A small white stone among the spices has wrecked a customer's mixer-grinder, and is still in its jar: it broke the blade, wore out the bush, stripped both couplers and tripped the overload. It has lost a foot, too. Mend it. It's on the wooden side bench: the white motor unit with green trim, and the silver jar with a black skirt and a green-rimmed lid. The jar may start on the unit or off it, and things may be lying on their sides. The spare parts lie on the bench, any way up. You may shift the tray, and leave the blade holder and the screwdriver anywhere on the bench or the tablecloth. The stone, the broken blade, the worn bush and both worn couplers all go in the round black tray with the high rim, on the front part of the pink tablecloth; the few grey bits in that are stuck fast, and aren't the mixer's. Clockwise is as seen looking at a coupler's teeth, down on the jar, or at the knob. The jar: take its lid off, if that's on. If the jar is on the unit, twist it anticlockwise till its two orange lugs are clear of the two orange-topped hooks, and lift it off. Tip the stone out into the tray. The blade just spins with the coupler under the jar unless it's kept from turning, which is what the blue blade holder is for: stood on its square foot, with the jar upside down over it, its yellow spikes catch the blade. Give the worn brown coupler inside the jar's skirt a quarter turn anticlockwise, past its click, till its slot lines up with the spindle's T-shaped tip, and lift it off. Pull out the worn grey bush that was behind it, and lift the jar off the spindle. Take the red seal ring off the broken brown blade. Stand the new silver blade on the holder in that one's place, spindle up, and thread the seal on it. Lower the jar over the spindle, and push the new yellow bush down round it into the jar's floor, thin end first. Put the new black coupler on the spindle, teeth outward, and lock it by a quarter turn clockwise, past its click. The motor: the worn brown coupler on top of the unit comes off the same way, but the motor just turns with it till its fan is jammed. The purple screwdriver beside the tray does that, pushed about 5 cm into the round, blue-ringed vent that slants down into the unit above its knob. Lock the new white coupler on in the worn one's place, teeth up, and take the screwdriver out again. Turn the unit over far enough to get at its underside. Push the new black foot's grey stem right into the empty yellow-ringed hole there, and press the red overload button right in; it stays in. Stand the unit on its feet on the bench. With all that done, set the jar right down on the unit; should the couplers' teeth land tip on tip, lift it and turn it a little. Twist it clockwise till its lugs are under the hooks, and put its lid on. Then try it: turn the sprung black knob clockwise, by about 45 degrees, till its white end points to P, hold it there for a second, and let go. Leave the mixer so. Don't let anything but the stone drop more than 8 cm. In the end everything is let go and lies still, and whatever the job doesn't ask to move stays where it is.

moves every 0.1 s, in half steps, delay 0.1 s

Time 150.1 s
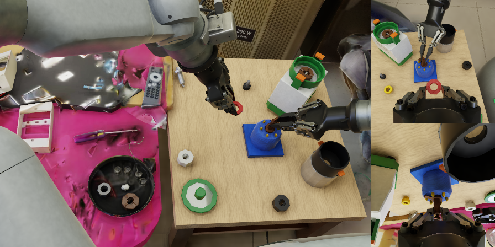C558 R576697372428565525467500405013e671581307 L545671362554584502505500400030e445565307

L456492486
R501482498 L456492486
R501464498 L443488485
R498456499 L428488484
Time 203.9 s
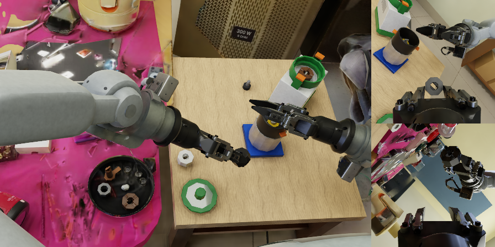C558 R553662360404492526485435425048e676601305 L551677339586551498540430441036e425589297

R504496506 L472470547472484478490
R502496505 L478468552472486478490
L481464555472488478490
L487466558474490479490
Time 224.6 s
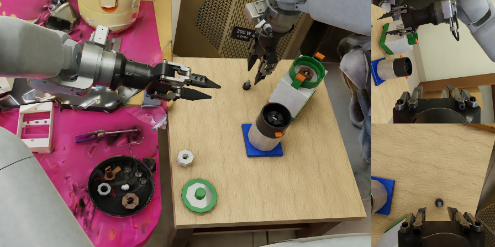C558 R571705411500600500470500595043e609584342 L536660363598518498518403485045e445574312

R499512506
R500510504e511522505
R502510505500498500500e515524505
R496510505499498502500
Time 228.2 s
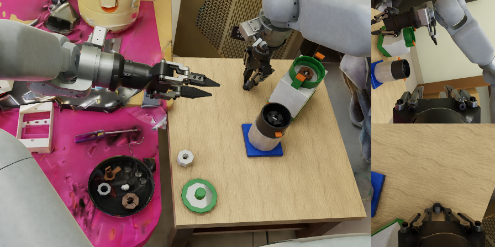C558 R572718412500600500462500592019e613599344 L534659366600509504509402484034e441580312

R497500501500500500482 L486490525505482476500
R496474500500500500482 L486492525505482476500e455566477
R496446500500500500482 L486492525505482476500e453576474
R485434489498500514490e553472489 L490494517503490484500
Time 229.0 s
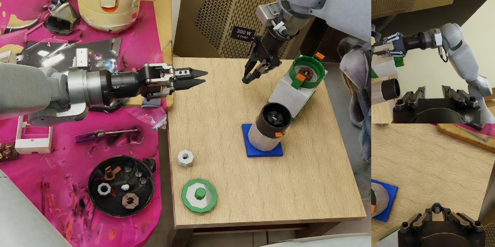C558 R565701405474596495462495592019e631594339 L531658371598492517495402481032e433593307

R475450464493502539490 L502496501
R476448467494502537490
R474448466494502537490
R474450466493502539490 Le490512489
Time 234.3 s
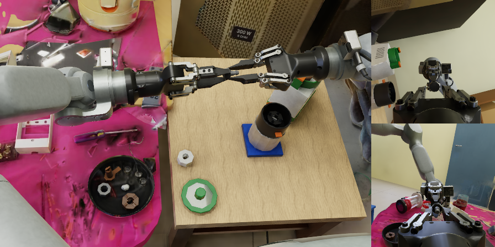C558 R540656372402508483482482597019e665612319 L543656372598491517494402481032e432598308

L502500501502500501468
L500500500502500501468
L500500500500500500479
L500502500500500500482
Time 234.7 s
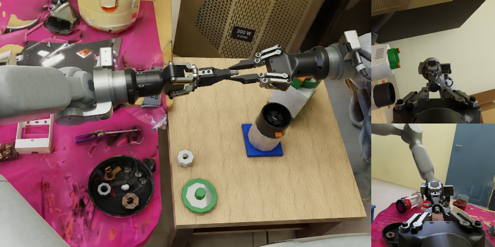C558 R540656372402509483482482597019e665612319 L543656372598491517494402480019e432598308

L500502500500500500482
L500502500500500500482
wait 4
R500500500500500500540
R500500500500500500540
R500500500500500500540
R500500500500500500540
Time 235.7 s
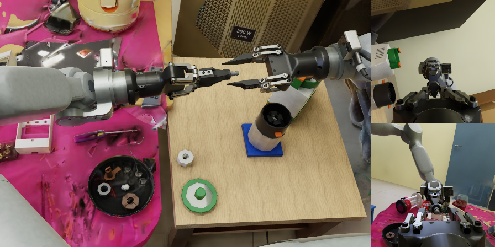C558 R540656373402508483482482597057e665612319 L543656372598491517494402480019e432599308

R500500500500500500539
R500500500500500500528
R500500500500500500513
R500500500
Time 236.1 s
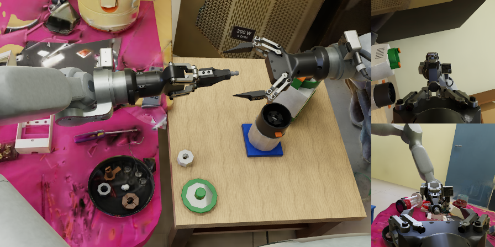C558 R540656373402508483482482597096e665612319 L543657372598491517494402480019e432599308

R500502500
R500502500
R500500500
R529498504
R558496509
R571506524506502487500
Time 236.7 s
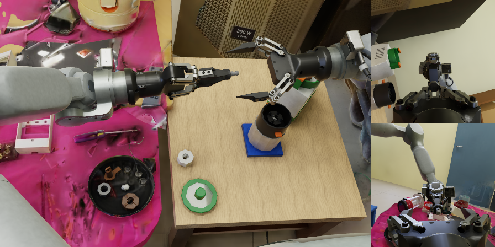C558 R547655373402510482480482596096e666610317 L543657372598491517494402480019e432599308

R564512528513502477500
R554516527517500473500 L486500498
R548524524519498469500 L469502495
R544524525518496466500 L475502497
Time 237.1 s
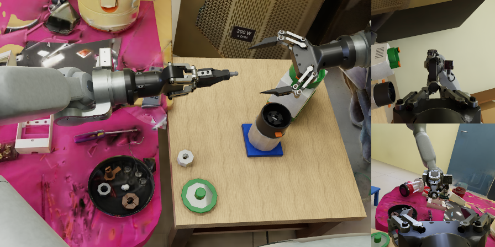C558 R557659378406531483475475594096e668605315 L540656372598491517494402480019e432598307

R543522526517496468500 L489506499
R541524526517496468500
R540524523517494468500
R540522523517492468500
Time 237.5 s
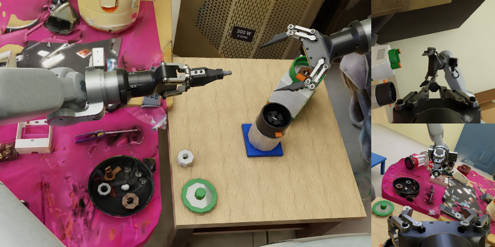C558 R565663383415551485467470590096e668599316 L539656372598491517494402480019e431598306

R540524523516492465500
R540524523516492465500
R538520522515492467500
R540522523513490466500
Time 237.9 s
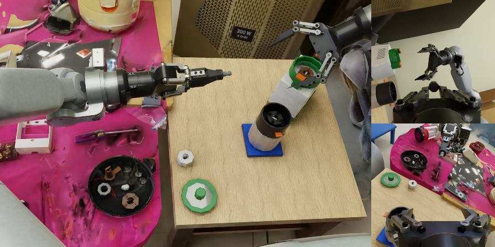C558 R573667387431571488455469584096e665593318 L539657372598491517494402480019e431598306

R540522523513490466500
R539524525513490466500
R541524521513488466500
R540522523511488466500
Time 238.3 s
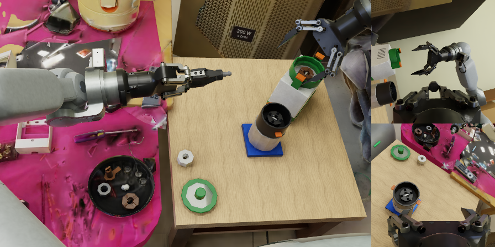C558 R582671392450586491441474577096e661588320 L539657371598491517494402480019e431598306

R540522523511488467500
R540522523511488467500
R543522522510488465500e458460520
R538520522509488467500e455460521
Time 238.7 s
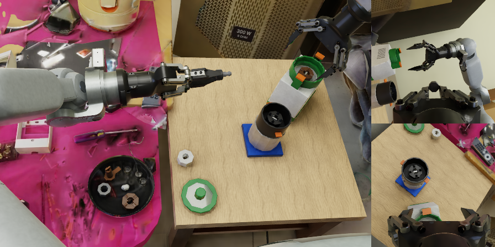C558 R591675398475597496429484569096e655583324 L539657371598491517494402480019e431598306

R534520518506488472500
R527518513504492478500
R518508508502496486500
R514506509502496490500
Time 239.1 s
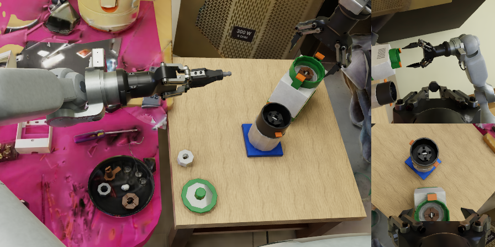C558 R595678400488599498424492564096e649578327 L539657371598491517494402480019e431598306

R518508508503496488500e477480507
R516508508501496487500e474476508
R514508504501496489500
R513508506501496489500
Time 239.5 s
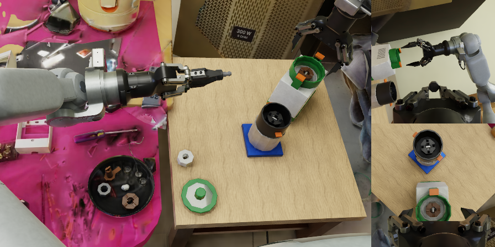C558 R597679401495600499422497562096e646576328 L539657371598491517494402480019e431598306

R515506507502496490500
R513506506502496492500
R512506503501498494500e483484503
R505504503e483484503
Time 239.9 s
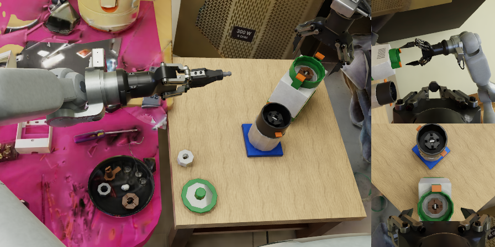C558 R599680402498600499421499561096e644575329 L539657371598491517494402480019e431598306

R506502501
R504502500
hold
hold
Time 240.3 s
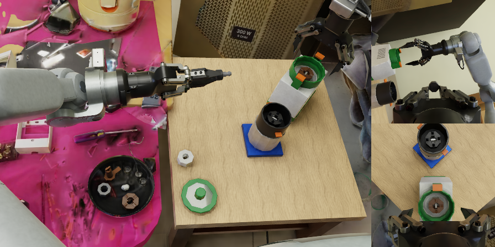C558 R599680402500600499420500561096e642574329 L539657371598491517494402480019e431598306

R505528503
R506556505501502498500
R506548501
R503536499
R502536505
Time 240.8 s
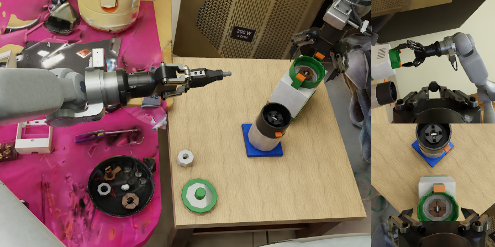C558 R600688403500600500421500561096e642577331 L539657371598491517494402480019e431598306

R503532499
R504528500
R501528503
R503532499
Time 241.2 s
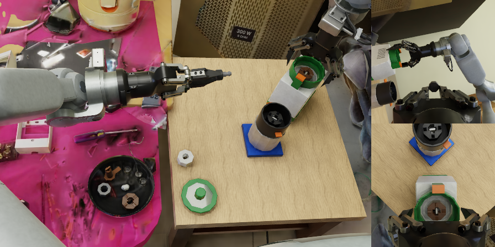C558 R600694403500600500421500561096e641579332 L539657371598491517494402480019e431598306

R503520499
R504514502
R502516501
R503518499
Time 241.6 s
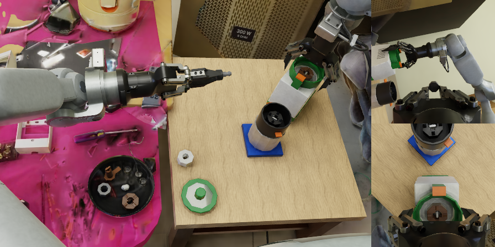C558 R600698403500600500421500561096e641581333 L539657371598491517494402480019e431598306

R503514499
R504512502
R504514502
R503514499
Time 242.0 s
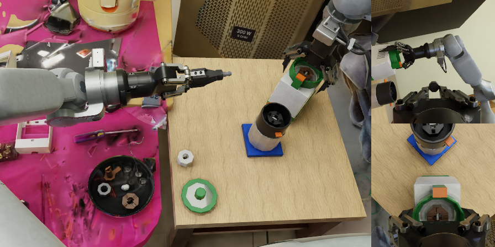C558 R600700403500600500421500561096e640582333 L539657371598491517494402480019e431598306

R503510499
R502506501
R502504501
hold
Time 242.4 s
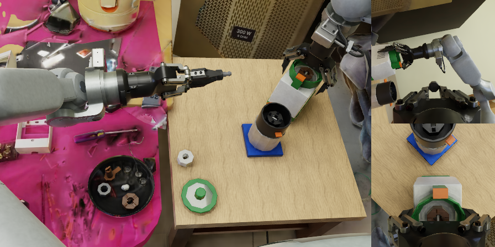C558 R600701403500600500421500561096e640583333 L539657371598491517494402480019e430598305

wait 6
R500500500500500500460 L471500491501500498490
R500500500500500500460 L442498482500500496490
R500500500500500500460 L423504485500498496490
R501502498500500500460 L455502492
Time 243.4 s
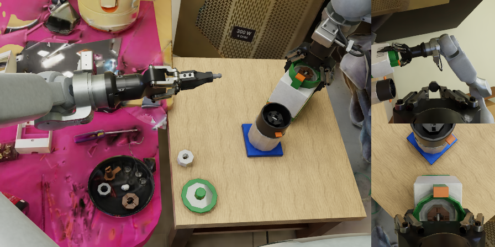C558 R600701403500600500421500561080e640583333 L530656368598488516491402480019e428599302

R501502498500500500460 L464502477500498496490
R501502498500500500460 L461500451500500491490e466520454
L452504442501500489490e462526443
R501484498 L484494440501500487490
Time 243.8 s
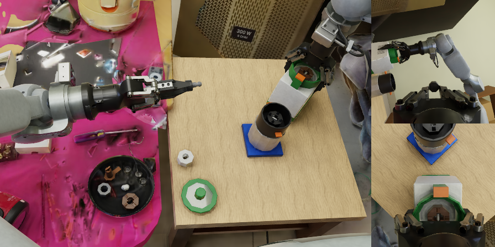C558 R600701403500600500421500561080e640582333 L521657360597484517487403480020e423601295

R501464498 L511488437503500488490
R498450499 L523490427501502489490
R494440504506496505490 L534494436500500491490e484520468
R487438499510490507490 L550498444499500493490e490524480
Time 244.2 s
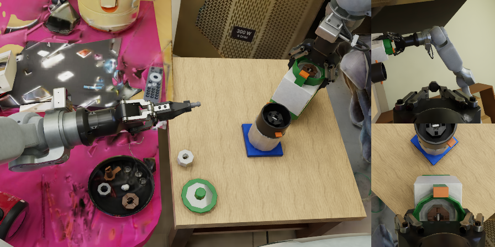C558 R601694402501600500420500560080e642579331 L525657348596478517482404478020e419604289

R489438495512488508490 L559490448500500491490
R490458498508494506490 L537488467501502494490
R486452491514488509490 L515492487
R482434487522480510490 L502494501
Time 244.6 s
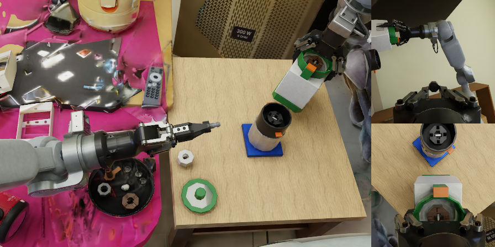C558 R599686401497600508416493554080e648574325 L532656341595474516478405479020e418607287

R484438488517484510490 L502494501
R481442484518484513490 L501494503
R478436481523480513490 L501494503
R481442484518486513490 L502494501
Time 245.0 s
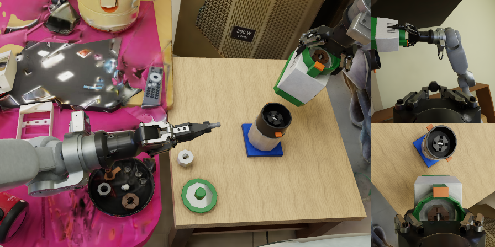C558 R596673398487597522410479539080e660571315 L532656341595474516478405479020e418607287

R477444483518484513490e554510450 L502494501
R474436479524480515490 L501496503
R475442486518486513490 L501496503
R473442481518484513490 L501494503
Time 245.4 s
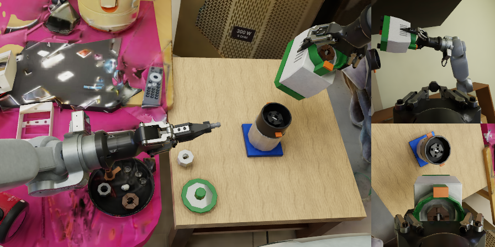C558 R593665395478593531409469527080e669572305 L532656341595474516478405479020e418607287

R472436476524480515490 L501494503
R475446482519486516490 L501496503
R475450478517484515490 L501496503
R468440470523478517490 L501496503
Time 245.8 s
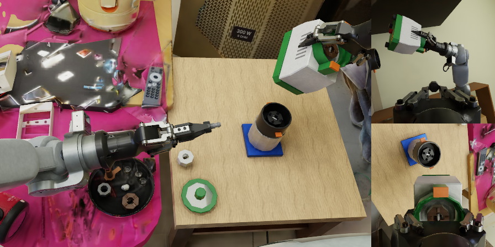C558 R589657390467586538409460512080e676576296 L532656341595474516478405479020e418607287

R472446478517486515490 L501494503
R472452476515484516490 L501494503
R464444468520478518490
R473452477517486516490
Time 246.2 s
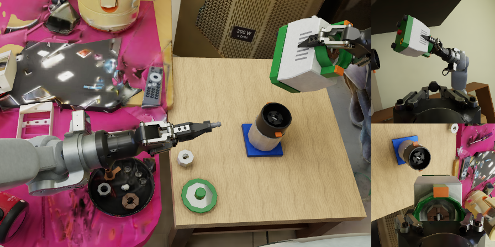C558 R582648384451576543414449492080e683583287 L532656341595474516478405479020e418607287

R472454474514484517490
R463448465518474519490
R472458474513482515490
R474460475512484517490
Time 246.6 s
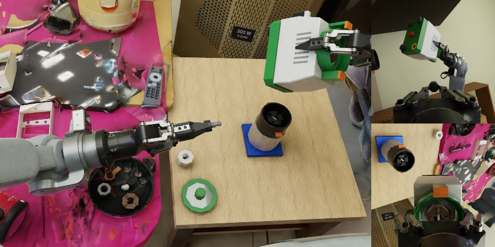C558 R577643378439568541421443478080e686589281 L532655342595474516478405479020e418607287

R466454464515476520490
R456454453513468524490
R459462455511468523490
R464472459507468523490
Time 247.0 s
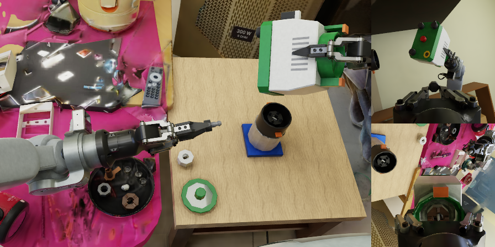C558 R569637369423556531436436458080e688593278 L532655342595474516478405479020e418607287

R467480463503468523490
R469494468498470523490
R469504468496468522490
R471518471493470521490
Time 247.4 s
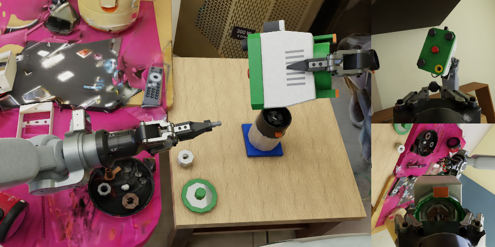C558 R562637360410542510459427445080e686593282 L532655342595474516478405479020e418607287

R476522480492476518490e477468555
R483518485494482513490e476468548
R487516490494486508490
R488512492494488508490
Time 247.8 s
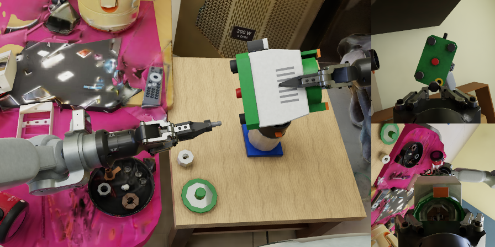C558 R559642356406534495474421445080e683589291 L532655342595474516478405479020e418607287

R491510496496490509490
R491504496497492507490
R492500498497494505490e485480522
R492496498499496506490e484478521
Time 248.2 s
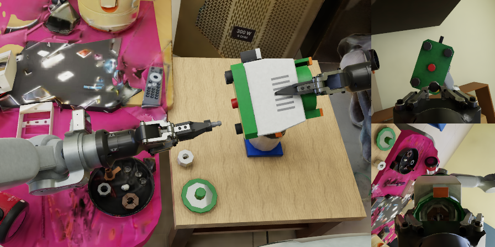C558 R558646354405530488481418446080e680588296 L532655342595474516478405479020e418607287

R493498497497496505490
R494498495497496505490
R492496498497496505490
R494494499499496506490
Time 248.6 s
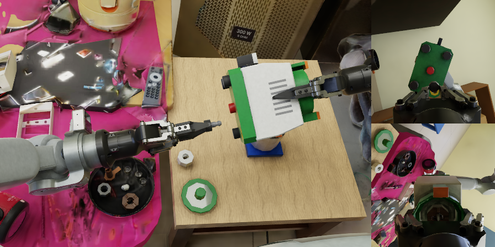C558 R557648353405528484484417447080e677585300 L532655342595474516478405479020e418607287

R495490502e491488509
R497486503e494486504
R497484503
R497484503
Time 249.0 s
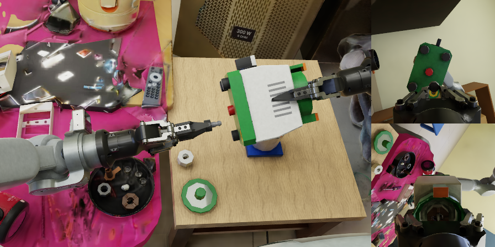C558 R557648353405528484485417447080e676585301 L532655342595474516478405479020e418607287

R495484502
R495482502
R497488501
R497488501
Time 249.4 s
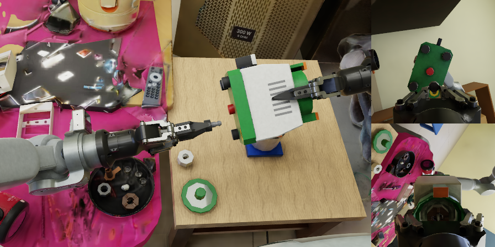C558 R557648353405527484485417447080e676584301 L532655342595474516478405479020e418607287

R497490501
R497490501
R497490501
R497490501
R497490501
R497490501
R497492501
R498496499
hold
